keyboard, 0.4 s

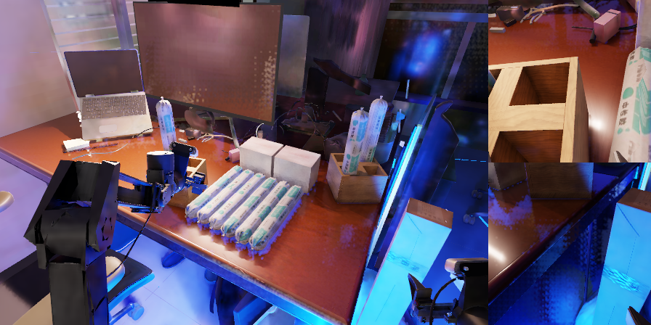R 381 503 360, -3 25 97, 100 1 2, 88. L -174 467 697, 16 36 92, 96 17 -23, 72. Camera 588, 0 53 85, 100 1 0

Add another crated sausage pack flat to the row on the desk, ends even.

L> a84 r11 w37 i9 q1 l11
